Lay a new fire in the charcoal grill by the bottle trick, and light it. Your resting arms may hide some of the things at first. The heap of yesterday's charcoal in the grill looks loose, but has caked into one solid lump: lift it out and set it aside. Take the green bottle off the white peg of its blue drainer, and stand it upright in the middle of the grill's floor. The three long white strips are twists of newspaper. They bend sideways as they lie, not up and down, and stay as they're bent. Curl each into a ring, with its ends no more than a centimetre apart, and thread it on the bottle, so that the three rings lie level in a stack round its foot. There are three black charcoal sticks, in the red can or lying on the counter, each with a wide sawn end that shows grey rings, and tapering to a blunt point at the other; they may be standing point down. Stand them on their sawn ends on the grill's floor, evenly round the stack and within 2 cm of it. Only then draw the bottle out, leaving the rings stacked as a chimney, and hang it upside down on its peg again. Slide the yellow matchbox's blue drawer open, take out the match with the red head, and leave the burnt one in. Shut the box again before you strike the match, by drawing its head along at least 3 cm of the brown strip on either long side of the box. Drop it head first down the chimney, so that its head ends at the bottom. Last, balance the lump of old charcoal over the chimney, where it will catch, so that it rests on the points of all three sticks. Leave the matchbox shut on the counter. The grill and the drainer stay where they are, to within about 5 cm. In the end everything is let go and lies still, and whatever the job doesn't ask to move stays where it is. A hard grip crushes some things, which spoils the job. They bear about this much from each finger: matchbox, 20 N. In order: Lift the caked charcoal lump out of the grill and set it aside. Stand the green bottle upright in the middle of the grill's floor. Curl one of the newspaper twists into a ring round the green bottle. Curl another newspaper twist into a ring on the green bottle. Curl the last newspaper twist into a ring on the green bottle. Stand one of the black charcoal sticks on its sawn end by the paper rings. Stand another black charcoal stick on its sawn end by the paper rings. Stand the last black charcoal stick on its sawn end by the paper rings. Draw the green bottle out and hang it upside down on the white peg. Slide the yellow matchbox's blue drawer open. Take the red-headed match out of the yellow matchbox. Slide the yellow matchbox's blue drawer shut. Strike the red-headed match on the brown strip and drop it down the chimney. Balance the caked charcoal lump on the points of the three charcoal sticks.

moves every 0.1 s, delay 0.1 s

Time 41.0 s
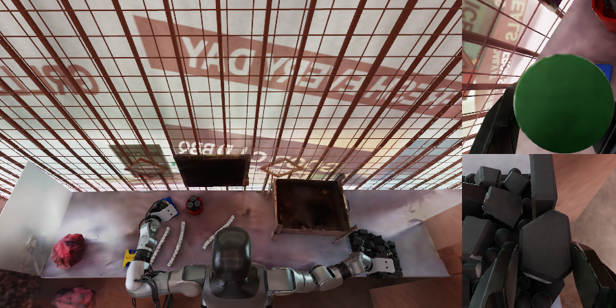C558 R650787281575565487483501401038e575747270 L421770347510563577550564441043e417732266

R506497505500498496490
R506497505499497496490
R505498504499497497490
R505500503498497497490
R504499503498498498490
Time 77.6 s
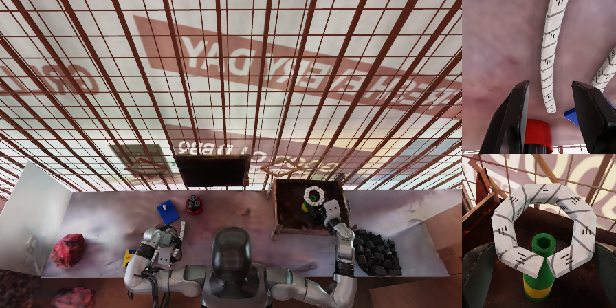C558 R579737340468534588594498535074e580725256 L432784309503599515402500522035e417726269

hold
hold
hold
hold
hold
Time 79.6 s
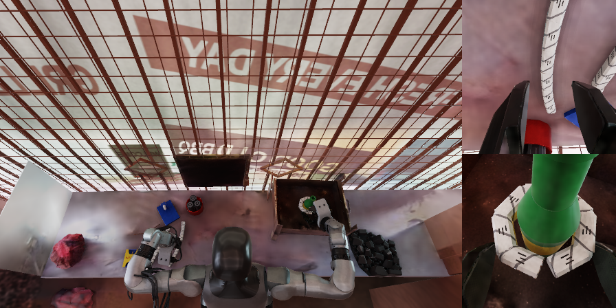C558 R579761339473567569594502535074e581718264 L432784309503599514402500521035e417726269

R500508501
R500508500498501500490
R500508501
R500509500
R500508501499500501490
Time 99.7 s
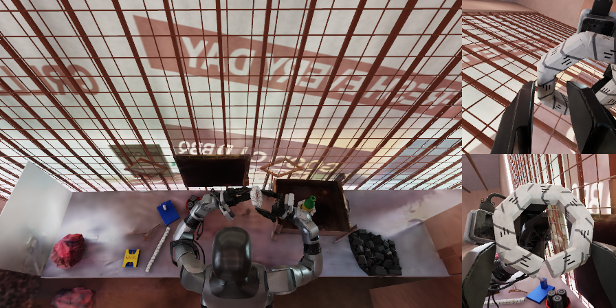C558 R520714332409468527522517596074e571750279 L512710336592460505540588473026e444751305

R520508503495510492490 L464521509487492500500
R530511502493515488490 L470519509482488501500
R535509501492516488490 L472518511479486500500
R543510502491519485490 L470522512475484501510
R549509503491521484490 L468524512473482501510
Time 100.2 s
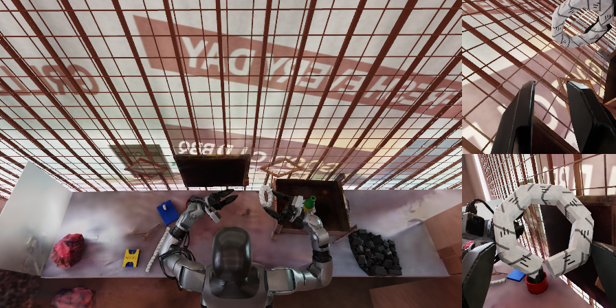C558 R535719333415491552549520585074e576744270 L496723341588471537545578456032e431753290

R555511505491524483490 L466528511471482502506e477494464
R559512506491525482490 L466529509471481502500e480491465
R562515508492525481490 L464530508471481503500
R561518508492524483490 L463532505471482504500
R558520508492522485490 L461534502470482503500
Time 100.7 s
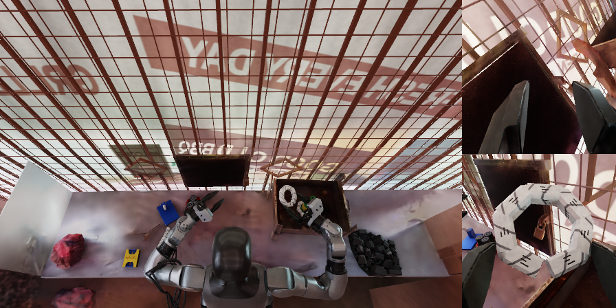C558 R556725336435517575576514563074e580736262 L483737344575497566555559440035e423748276

R554521507492520486490 L460535500470482503500
R549521506493517487490 L459535496470482504500
R544521505495516488490 L457535494470482504500
R538520505496513490490 L455536489470482504500
R534520505495512491490 L453535485470482505500
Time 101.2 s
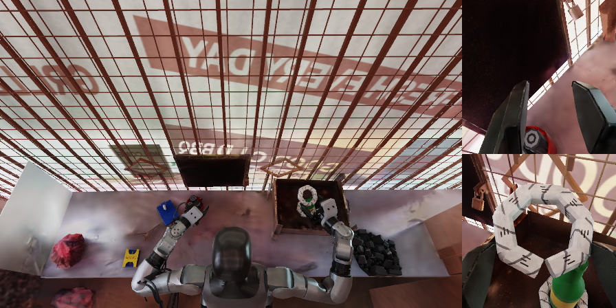C558 R575734339461533586591503541074e580733260 L463756340552539576571529436035e419739265

R524514503496508495490 L450535479470482506500
R513508500498504497490 L448536475470483506500
R506504499 L443536470469482506500
R504502499 L440535466469482506500
R504503499 L440532461470483506500
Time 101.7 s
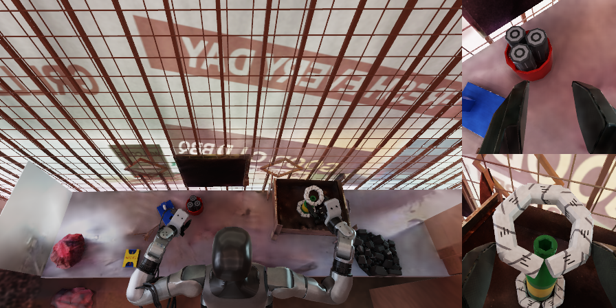C558 R579736340465536587593500537074e580733260 L441772327530575559585508447035e418733258

R504503499 L439530458472483507500
R503502499 L441524460476485508500
R502501499 L443520461479486508500
L452515467484489507500
L458512470487491506500
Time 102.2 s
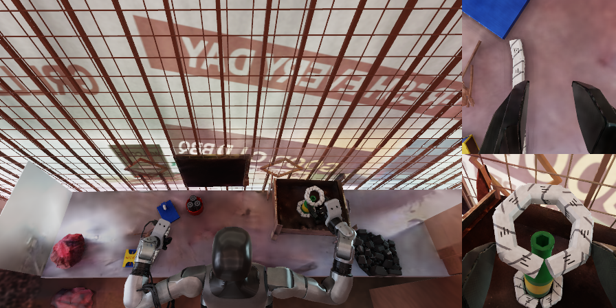C558 R580737339466537587593500536074e580733260 L422781312517592536592498462035e419729255

L462510472488492506500
L463509472488493506500
L474505482492495505500
L484502491496498503500
L492501496
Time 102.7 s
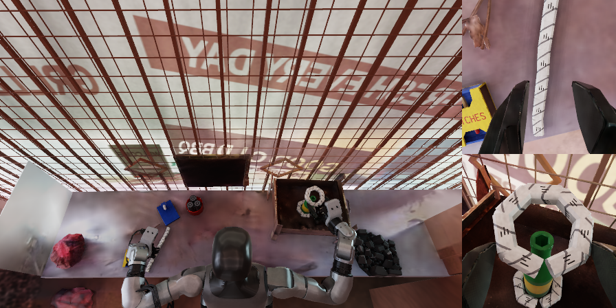C558 R580736339466537587593500536074e580733260 L412784304511596526595497470035e419727253

L493501496
L494501495498499503500
L494501495498499503500
L495500497
L496500499
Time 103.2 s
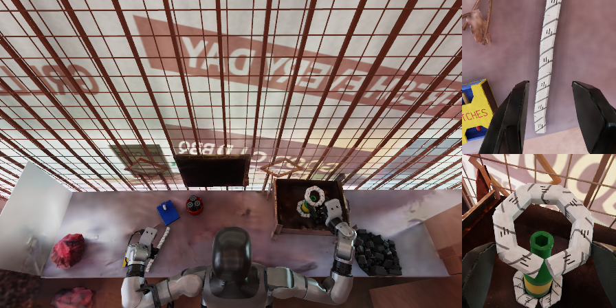C558 R580736339466537587593500536074e580733260 L410784303509597524595498470035e419726253

L498499499
hold
hold
hold
hold
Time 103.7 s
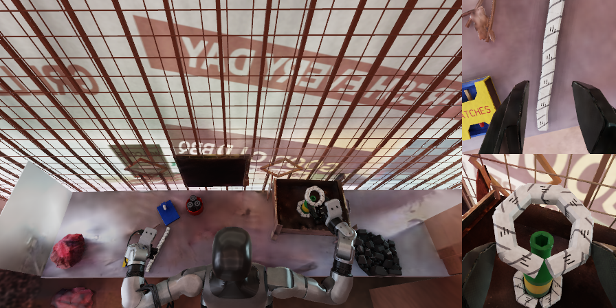C558 R580736339466537587593500536074e580733260 L410784302509597524596499471035e419726253

R500512500495501499490
R499524500491501498490
R499533500487501497490
R498532500486501496490
R498528500484500495490
R499526500483500495490
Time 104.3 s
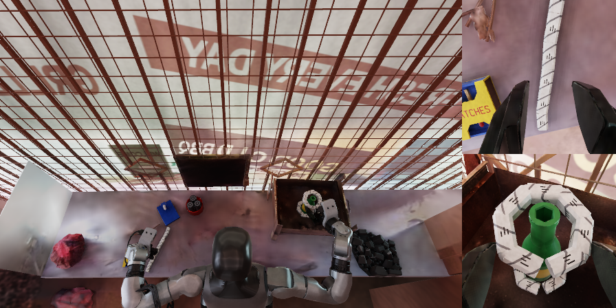C558 R579747339469552580594502535074e580732261 L410784302509597524596499471035e419726253

R500523499486500496490
R500521499490501497490
R500520499494500498490
R500517500497500499490
R500513501
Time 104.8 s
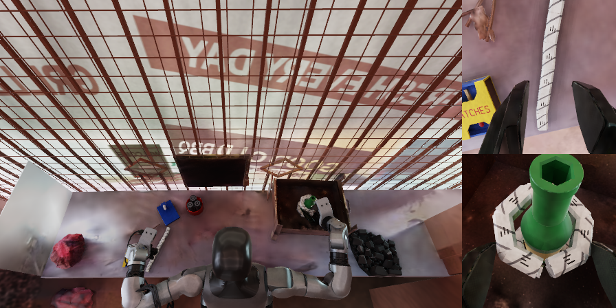C558 R579756339472565571594503534074e581729264 L410784302509597524596499471035e419726253

R500510502
R500508502
R500508501
R500508501
R500507502
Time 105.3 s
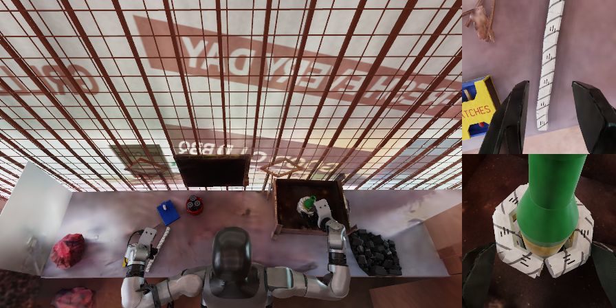C558 R580761339472565571594503534074e581732264 L410784302509597524596499471035e419726253

R500508501
R500505502
R500502502500500499514
R500500501500500499508
R500499501500500499507
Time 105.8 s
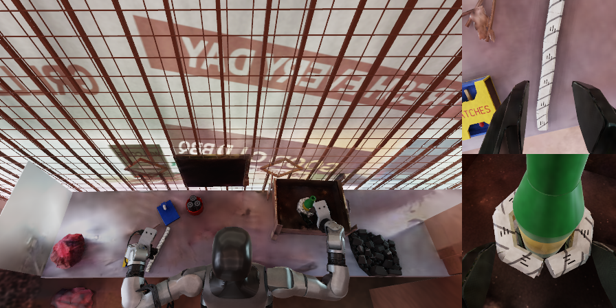C558 R580763339473565571594503534079e580733264 L410784302509597524596499471035e419726253

hold
R499499501
R499498501
R499499501
hold
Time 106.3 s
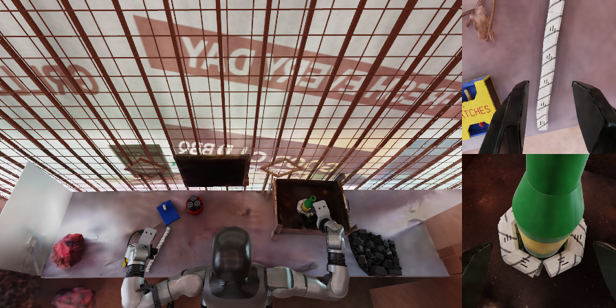C558 R580763339473565571594502534081e580732264 L410784302509597524596499471035e419727254

hold
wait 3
L502511505500501500500
L503520508
L505526507500502499500
L505519501
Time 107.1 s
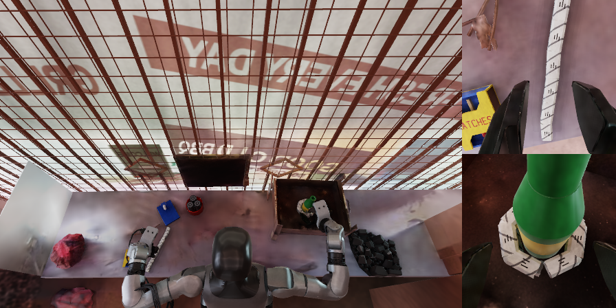C558 R580763339473565571594502534081e580732264 L410790305507597525595501469035e418728255

L505515501
L505513503
L505514504
L505512502
L504511501
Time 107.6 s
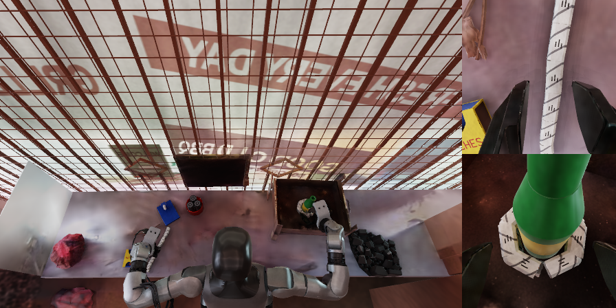C558 R580763339473565571594502534081e580732264 L410794306507597525595501469035e418730257

L504507501
L504507502
L504507502
L504508502
L504506501499501498464
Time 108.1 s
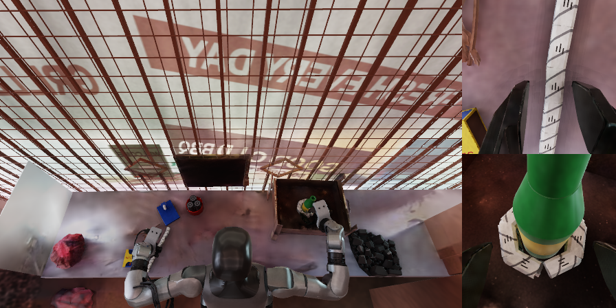C558 R580763339473565571594502534081e580732264 L411798307508597525595500469029e418732259

L504504500499501498465
L503501500499501498479
L503501500500500498486
L503501500500500499487
L503501500500500499487
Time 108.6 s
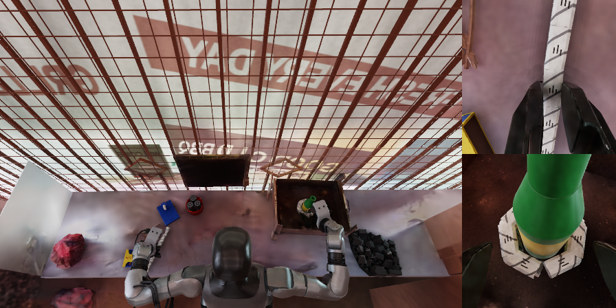C558 R580763339473565571594502534081e580732264 L411798307508597524595500468014e418732259

L503501499
L503501499
L502501499
L502501500
L503501500
L502501499
L502501499
L502501499
L502501500
L502501499
L502501499
L502501499
L502501499
R501485496 L502481499
R503471492 L502461500
R505460481 L510458507508504499490
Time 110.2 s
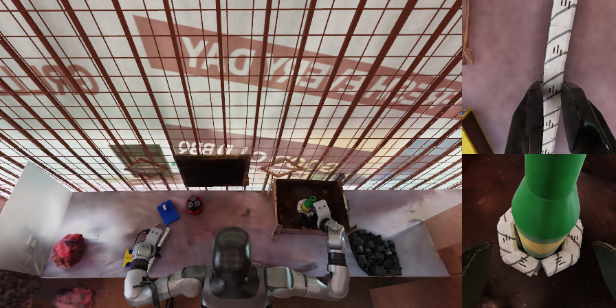C558 R581759338475566570594500533081e581731263 L411794304509597521595498469014e418731257

R506458473 L520465519518509498490
R508456486508497503500 L528474519523512498490
R509453504516495503500 L529474520525514500490
R507456515521491505500 L534472520528516500490
R502460515521489508500 L538470520531516500490
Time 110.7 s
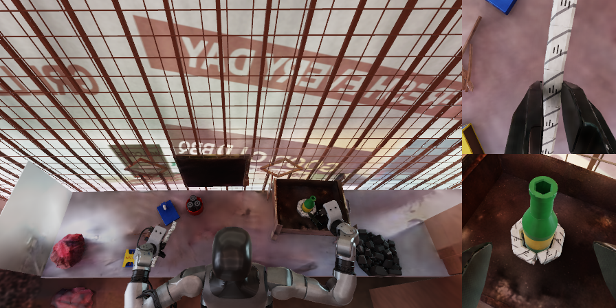C558 R583740335467554577592500540081e581726261 L424782311521585548590503456014e422732247

R481469517517482511460 L543467521533517500490
R463479517512477514460 L546467520533517499490
R441486515506471515460 L549467519533518499490
R431491512501470514460 L551467517533517499490
R426493504497469510463 L552466515533517499490
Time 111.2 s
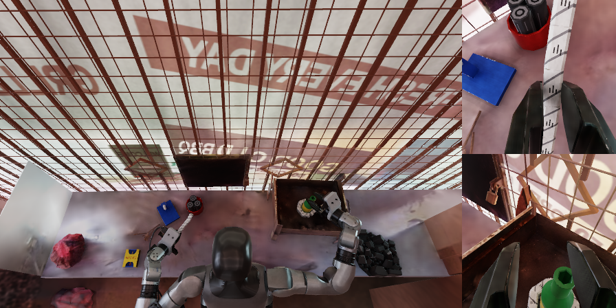C558 R563727343430529565569504573012e581726271 L445767320540548578578527443014e429742240

R424492498497468506479 L552467513532516498490e508518501
R427492488496469501500 L552467510532516498490e506519506
R430492482495469498500 L552467508532516498490
R439494474495470493500 L551467506533515498490
R445493470497472490500 L550469504533515498490
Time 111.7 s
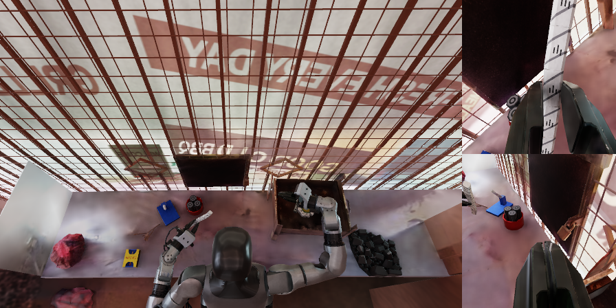C558 R535720338410531530532502595000e579722281 L464753326557509581568550446014e432752243

R458496468498476488500 L548471501532515498490
R468496470500479487500 L547471500532516498490
R479496474502483488500 L545472497531515498490
R485495477503486488500 L543473496531515498490
R490496479504489489500 L541475493531515498490
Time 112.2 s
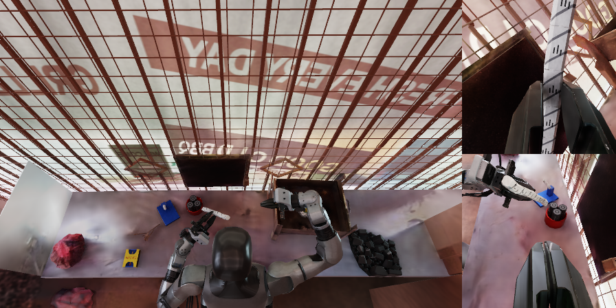C558 R521715324413549502498493600000e576716287 L484738328573466559561571466014e438765260

R493495481504490490500 L539475492532516499490
R496498489502494494500 L536476490532516499490
R498500496500498497500e500492497 L534477489531516499490
Re501494495 L530480487530515498490
L528481487529514499490
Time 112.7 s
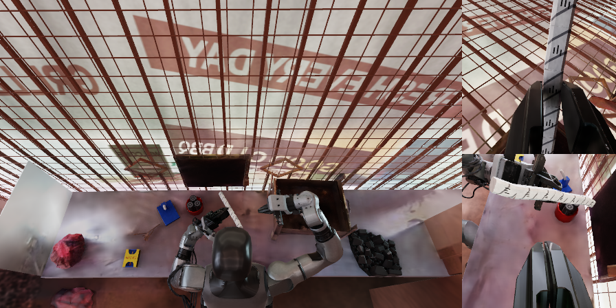C558 R520714320418557499491488599000e575713287 L498726326580443519559580490014e445768281

R498500499498498502500 L524484487527513499490
L521485487525513499490
L517488487521511499490
L515490488519510500490
L513491489518509500490
